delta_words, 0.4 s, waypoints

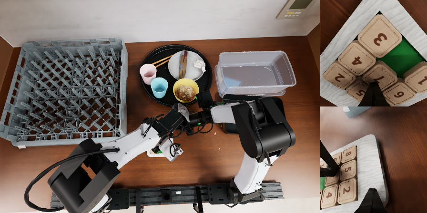R 46 772 207, -86 48 -14, 10 44 89, 0. L -8 767 147, 3 100 9, -70 8 -71, 0. Camera 794, -1 93 37, 100 1 0

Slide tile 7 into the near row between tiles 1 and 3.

R right 7 down 14 away 1 cw 1 tipright 4 L left 2 up 1 away 3 tipaway 1 tipleft 1
